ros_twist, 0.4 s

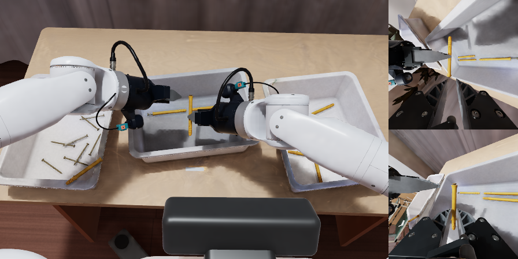R 446 41 130, 40 71 -58, 40 -71 -58, 7. L 478 80 175, 37 -70 -60, 37 71 -60, 15. Camera -10 32 835, 51 1 -86, 1 -100 0

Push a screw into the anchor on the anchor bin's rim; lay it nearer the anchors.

right_twist: {linear: {x: 0.018, y: -0.011, z: -0.028}, angular: {x: -0.05, y: 0.45, z: -0.31}}
right_gripper: {position: 0.000}
left_twist: {linear: {x: -0.072, y: 0.236, z: -0.068}, angular: {x: 0.33, y: 0.88, z: 0.60}}
left_gripper: {position: 0.017}
